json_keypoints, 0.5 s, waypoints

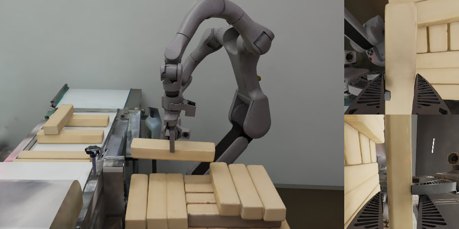R 465 248 170, 42 91 6, -3 -6 100, 94. L 451 281 196, -7 -16 -98, 42 89 -17, 81. Camera 977 1682 876, -33 -88 -34, -94 35 0
{"right": {"points": [414.4, 139.0, 162.5, 466.0, 250.9, 112.8, 463.1, 244.5, 227.0]}, "left": {"points": [460.1, 300.2, 314.0, 472.6, 326.1, 187.0, 430.4, 236.2, 204.6]}}

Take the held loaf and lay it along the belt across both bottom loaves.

{"right": {"points": [415.9, 141.9, 162.3, 467.9, 252.9, 119.7, 465.6, 247.8, 218.2]}, "left": {"points": [460.0, 300.2, 314.0, 471.6, 324.0, 187.4, 431.3, 238.3, 204.2]}}
